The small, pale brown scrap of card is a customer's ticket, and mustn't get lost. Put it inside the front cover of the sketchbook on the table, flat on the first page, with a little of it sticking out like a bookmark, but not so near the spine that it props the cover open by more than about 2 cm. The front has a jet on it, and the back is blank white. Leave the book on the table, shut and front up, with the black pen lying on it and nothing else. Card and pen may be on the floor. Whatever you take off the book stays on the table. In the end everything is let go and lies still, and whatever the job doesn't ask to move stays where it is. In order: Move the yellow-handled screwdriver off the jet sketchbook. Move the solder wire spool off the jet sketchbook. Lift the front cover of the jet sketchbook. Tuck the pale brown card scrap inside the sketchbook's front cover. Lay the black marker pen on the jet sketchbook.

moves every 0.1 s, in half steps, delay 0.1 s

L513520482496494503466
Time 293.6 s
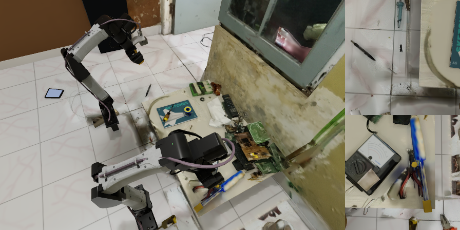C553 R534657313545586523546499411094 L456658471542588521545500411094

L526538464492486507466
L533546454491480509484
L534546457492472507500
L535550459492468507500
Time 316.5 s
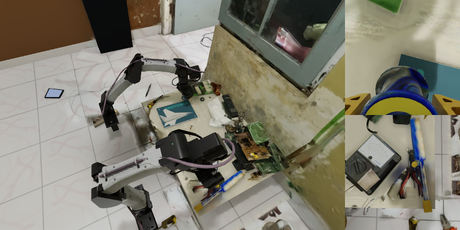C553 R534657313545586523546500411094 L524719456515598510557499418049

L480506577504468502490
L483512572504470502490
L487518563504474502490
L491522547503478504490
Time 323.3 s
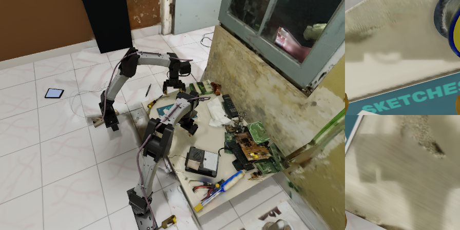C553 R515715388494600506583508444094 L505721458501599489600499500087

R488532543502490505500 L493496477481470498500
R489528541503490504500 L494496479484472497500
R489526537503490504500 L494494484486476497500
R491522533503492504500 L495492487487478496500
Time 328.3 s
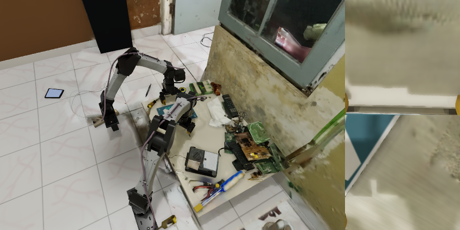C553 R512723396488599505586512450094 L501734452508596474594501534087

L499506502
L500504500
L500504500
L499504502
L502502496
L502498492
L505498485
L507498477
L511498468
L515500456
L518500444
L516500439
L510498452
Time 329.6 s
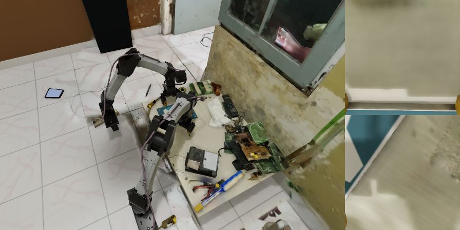C553 R512723396488599505586512450094 L503734448508597476594500534087

L510498452
L510498452
L510498452
L510498452
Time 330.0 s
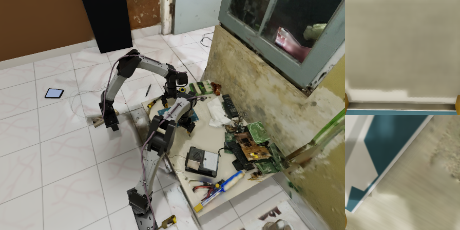C553 R512723396488599505586512450094 L504734445508597477594500535087

L508498455
L508498455
L507498459495502502500
L507498459495502502500
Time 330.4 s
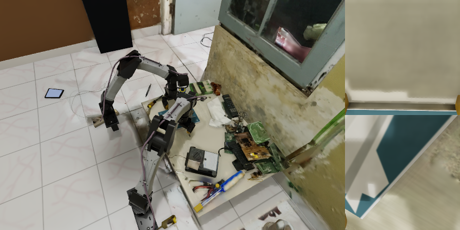C553 R512723396488599505586512450094 L506734441508597477594500535087

L507498459493502501500
L505498462493502501500
L503498466493502501500
L502498468493502501500
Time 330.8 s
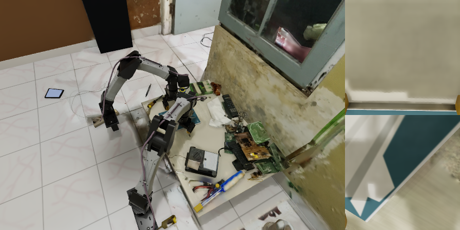C553 R512723396488599505586512450094 L506734440508597477594501535087

L502498468493502501500
L502498468493502501500
L502498472
L500500500500500500500
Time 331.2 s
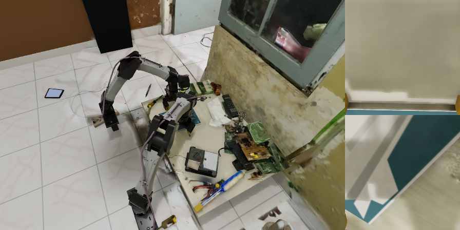C553 R512723396488599505586512450094 L506734439508597477594501534087

L500500500
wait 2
R490514506
R481524511
R476528508
R470536499492498503500
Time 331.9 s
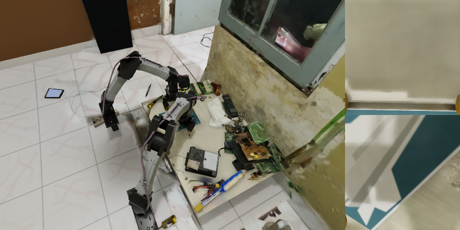C553 R512723399490599509586513451094 L506734439508597477594501534087

R472542493491498505500
R475544492491500505500
R478540490491500505500
R481536489492500503500
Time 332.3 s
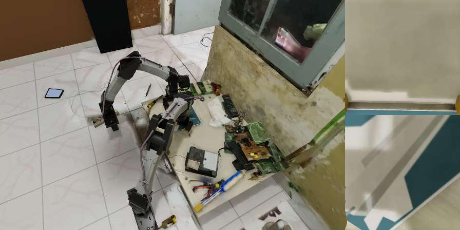C553 R510727400490599508587513452094 L506734439508597477594501534087

R485536486492500503500
R486532484491500505500
R486532482489502504500
R487536485492502503500
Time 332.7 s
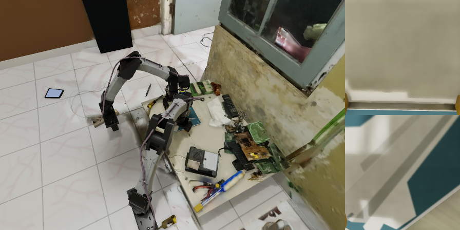C553 R509729400490599508587513452094 L506734439508597477594501534087

R487534485492500503500
R486528482491500505500
R486522482492500503500
R487520485492500503500
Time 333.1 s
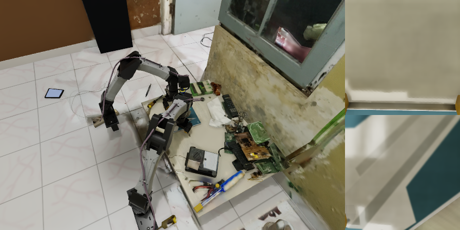C553 R509730400490599508587513452094 L506734439508597477594501534087

R487520485492500503500
R487518485492500503500
R489518486492500503500
R494512490
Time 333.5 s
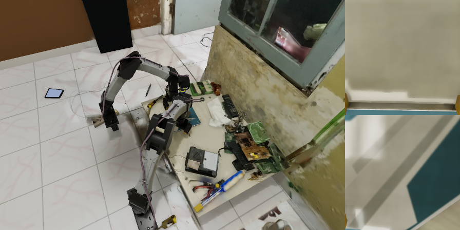C553 R508732399489599507587513452094 L506734439508597477594501534087

R496506494
R498504495
R498504495
R499504497
R499504497
R499504497
R499504497
R499504497
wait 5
R498496504 L500502500
R496488509 L499502502
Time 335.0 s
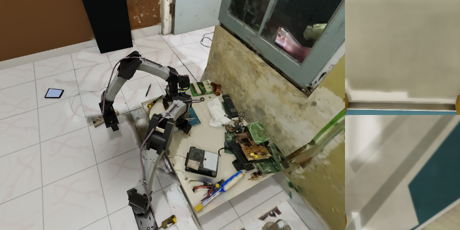C553 R508732399489599506586512451094 L506734439508597477594501534087

R497488512 L497504501
R499490524
R498490528507500499500
R497490530507500499500
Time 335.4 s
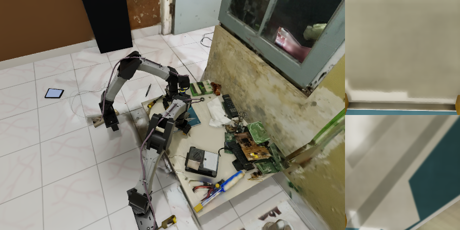C553 R507732398489599502586511450094 L506734439508597477594501534087

R495490533507498499500
R492490539509498500500
R491490538511496501500
R491488538513496502500
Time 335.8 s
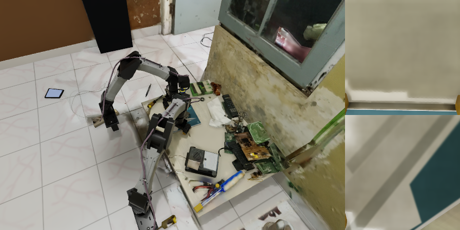C553 R507733399490600500586508449094 L506734439508597477594501534087

R491488538512496503500
R491488536512496503500
R492488534512496503500
R492488530512496503500
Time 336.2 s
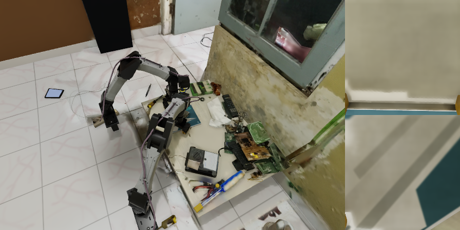C553 R507733400490600499586508449094 L506734439508597477594501534087

R492488530513496502500
R492488530513496502500
R493488528512496503500
R494490526512496503500
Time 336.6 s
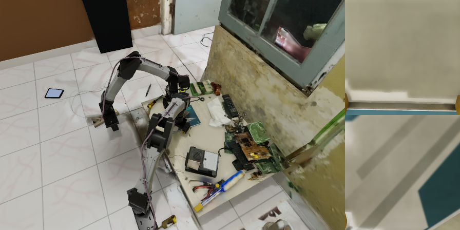C553 R506733401490599501586509450094 L506734439508597477594501534087

R498490519508498502500
R499490515508498502500
R499490515508498502500
R500490513506498501500
R500492513506498501500
R500492513506498501500
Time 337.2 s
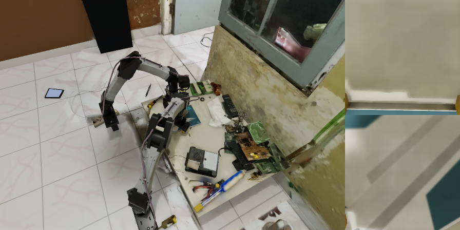C553 R506733402489599501586510450094 L506734439508597477594501534087

R500490513506498501500
R500492513506498501500
R500492513506498501500
R500492513506498501500
R500492513506498501500
R498488513508498502500
R497484514508498502500
R497476514506498501500
R497468514508498502500
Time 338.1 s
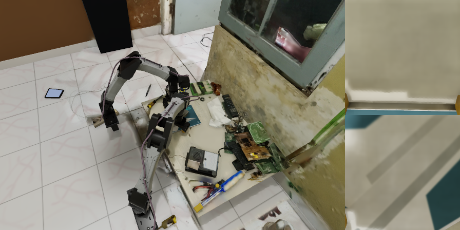C553 R506733402489599501586510450094 L506734439508597477594501534087

R498460517509498500500
R498450517509498500500
R498446519509498500500
R497448521511498501500
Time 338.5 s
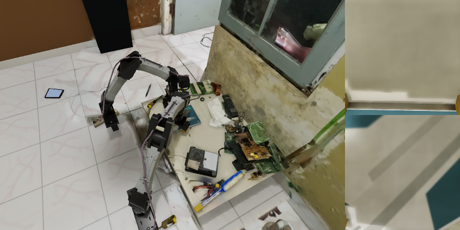C553 R506730402489599500586510450094 L506734439508597477594501534087

R498460519512498499500
R498470519510498498500
R497474516510498498500
R498474519510498498500
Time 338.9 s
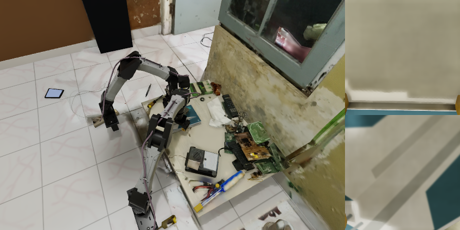C553 R506728402488599500586510449094 L506734439508597477594501534087

R497474516510498498500
R498474517510498498500
R497476516510498498500
R497476514509498500500
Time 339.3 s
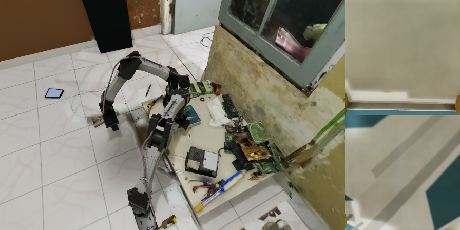C553 R506727403489599500586510449094 L506734439508597477594501535087

R497480512507498499500 L497502496
R497480512507498499500 L497502496
R496484509506498501500 L497502496
R497486507504498500500 L498502495
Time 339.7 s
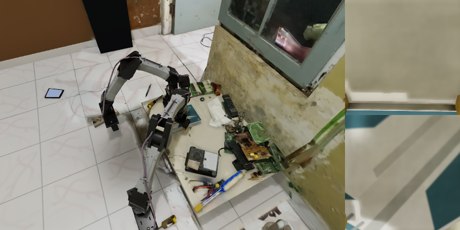C553 R506726403489599502586510449094 L507734440508597478594500535087

R495486506 L498502495
R495488506 L496502494
R496490505 L497502492
R496490505 L497502492
R496490505 L497502492
R496490505 L497502492
R494490504 L497502492
R494490504 L497502492
R494492504 L497502492
R494492504 L497502492
R494492504 L497502492
R494490504 L497502492
R497486507514506509500 L497502492
R497482510523516518500 L497502492
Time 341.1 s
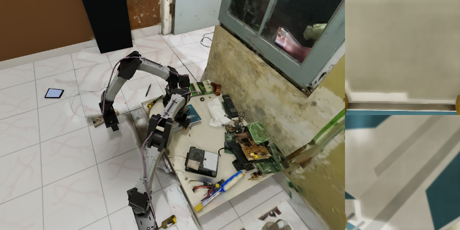C553 R507726404489599503585511449094 L507734440508597478594500535087

R498476508532524526500 L498502490
R496474500531528533500 L497502483494504499500
R495478497529530536500 L498502481494506499500
R495484496529530536500 L498502481494506499500
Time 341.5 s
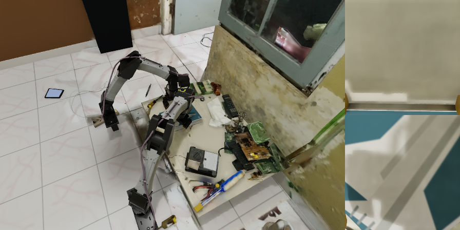C553 R508723407482596521578527443094 L506734441508598479593500537088

R496488494528530538500 L498502481494506499500
R495488491528530538500 L498502481494506499500
R496486489527530540500 L498502481494506499500
R495486487527530540500 L498502481494506499500
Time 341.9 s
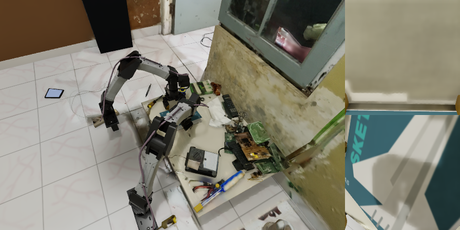C553 R511720409474585545561551439094 L506734441508598480593500537088

R494488484525530541500 L496502480494506499500
R492500465517532544500 L496502480494506499500
R507518448507538546500 L496502485496506500500
R521528443503542548500 L496502489
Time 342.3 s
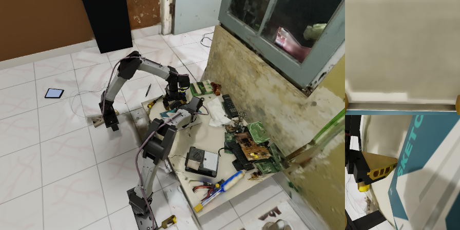C553 R508713414466564569549574454094 L507734440508597478593500536088

R529532441501544547500 L495502493
R528534438501544549500 L494502495
R519540447492536540500 L495502496
R512548457480528532500 L495502497
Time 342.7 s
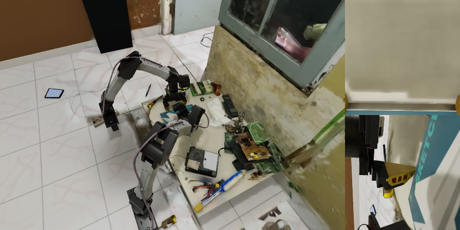C553 R510711413466549581532586461094 L507734439508597477594500535088

R511550468475522524500 L495502497
R515552474477520515500 L495502497
R519552476479520512500 L495502497
R517552479478518509500 L495502497
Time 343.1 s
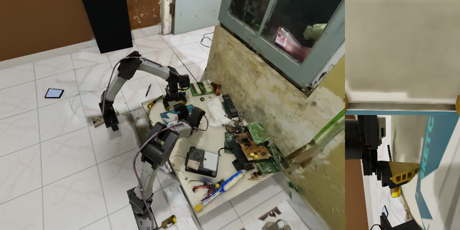C553 R510711412466546582524588460094 L507734439508597477594500535088

R515548478478518509500 L495502497
R517540479478518509500 L495502497
R521534479478518509500 L495502497
R523528480479518507500 L495502497
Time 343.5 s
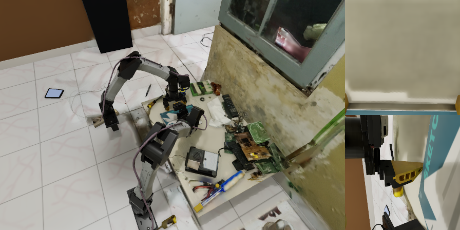C553 R508711413464546581522589459094 L507734439508597477594500535088

R526528479479518506500 L495502497
R526530479480518504500 L495502497
R527532477480518504500 L495502497
R527532477480518504500 L495502497
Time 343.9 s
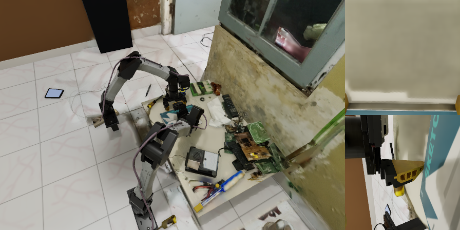C553 R508710413464546581522589459094 L507734439508597477594500535088

R527532477480518504500 L495502497
R528532478480518504500 L495502497
R528528483485518499500 L494502499
R524522487489514499500 L495502497
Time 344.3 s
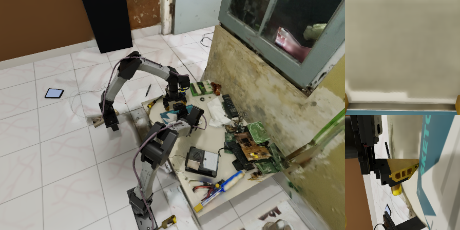C553 R508712412465549580519587455094 L507734439508597477594500535088

R517518488492510498500 L495504497
R511514487496506500500 L494504499
R505512489 L494502499
R498510490 L494502499
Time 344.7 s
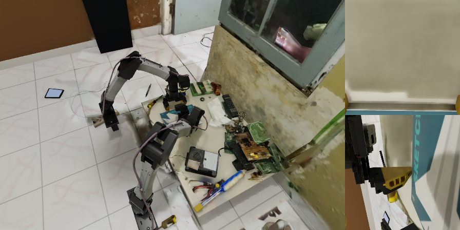C553 R511713412469552580518585451094 L507734439508597477594500535088

R496504494 L494502499
R496500498 L494504499
L494502499
L494502499
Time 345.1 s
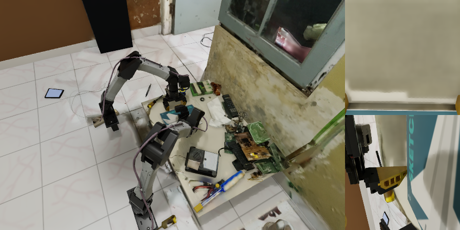C553 R511714411470553579517585450094 L507734439508597476594500534088

L496502500
L493496510
L490488522
L487462523503500495500
L482438523505500489500
L474418516509500482467
L478400514513500473467
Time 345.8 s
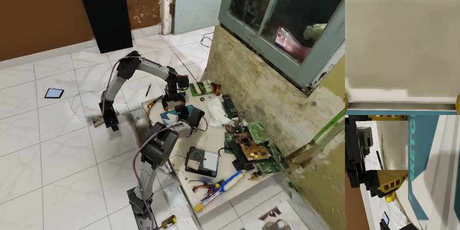C553 R511714411470553579517585450094 L502733438506597475595503532071

L484396501521500457485
L486402487524502445500
L473416478526502446500
L466426479527498449500
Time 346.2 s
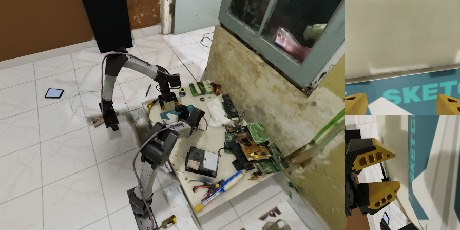C553 R511714411469553579517585450094 L498726432522595478595484526055

L468430484527494449500
L469430485527492449500
L475434483527490449500
L478438481525488448500
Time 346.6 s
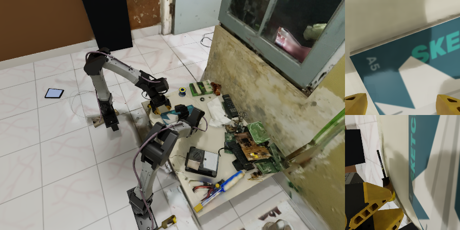C553 R510714411469552579517585450094 L489721421546588484589456515055

L485448475524488447500
L493456472524486447500
L500462469524484447500
L505464476520482450500
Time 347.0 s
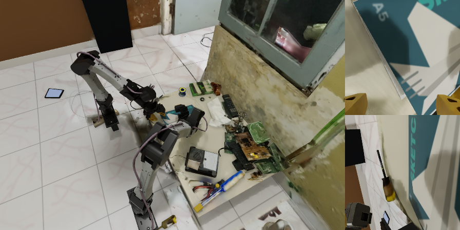C553 R510714411469552579517585450094 L484721408565575488576435504055

L511462496516478459500
L517462506512476461500
L523466507511476463500
L521476508510480469500
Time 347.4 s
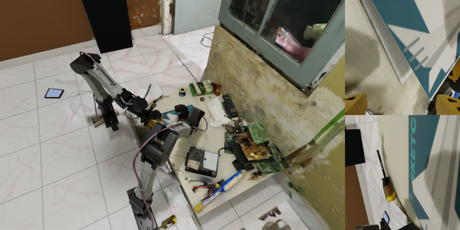C553 R510714411469552579517585450094 L483721401576565491565424499055

L519478516510480476500
L522476524505480480500
L526474524502480481500
L528476525502482483500
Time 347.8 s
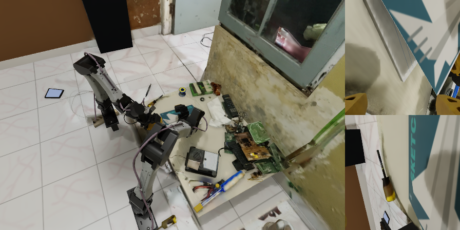C553 R510714411469552579517585450094 L483723399580560494560420496055

L529478523502484483500
L527478522501484485500
L527478522501484485500
L524472523501486485500
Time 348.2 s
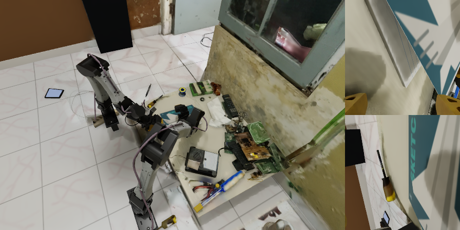C553 R510714411469552579517585450094 L485726399581559495558419497055

L523468522501486485500
L522464524502486487500
L522464524502486487500
L522464524502486487500
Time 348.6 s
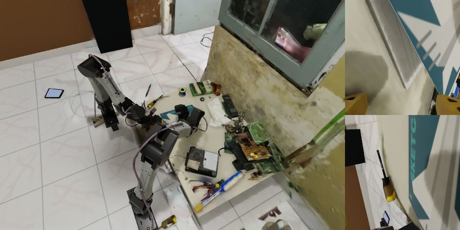C553 R510714411469552579517585450094 L485727399581558495558418497055

L522464524502486487500
L520466519502488487500
L518468513499492488500
L516470508498494490500
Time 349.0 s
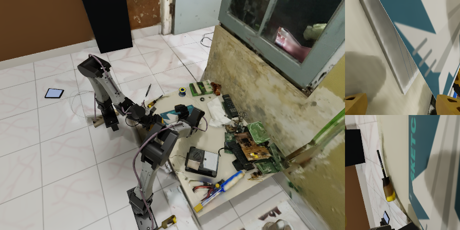C553 R510714411469552579517585450094 L486725401583556500556417497055

L513476502497496492500
L511482496496498494500
L509488495
L506492496
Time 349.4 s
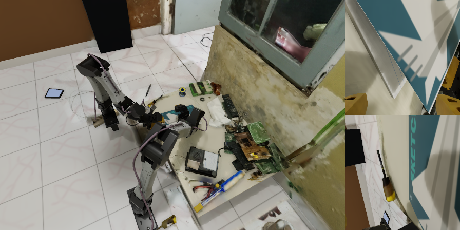C553 R510714411469552579517585450094 L487723402584554501554416499055

L504494495
L502498496
hold
hold
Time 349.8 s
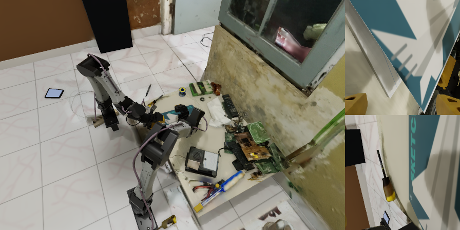C553 R510714411469552579517585450094 L487722401585553501553415499055

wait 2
L512508499499502502500
L523514502497504501500
L530518506
L526530506503506508500
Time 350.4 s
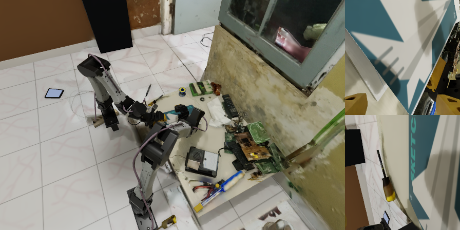C553 R510714411469552579517585450094 L492721402587550500550413503055

L513528500505508509500
L512524497505508507500
L512524499504506506500
L514526503504506506500
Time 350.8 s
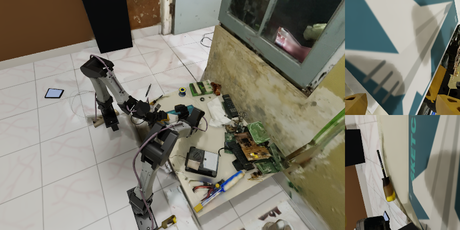C553 R510714411469552579517585451094 L495721403586550500550414502055

L506526501505506509500
L504524500505506509500
L507524499505506509500
L510526503505504509500
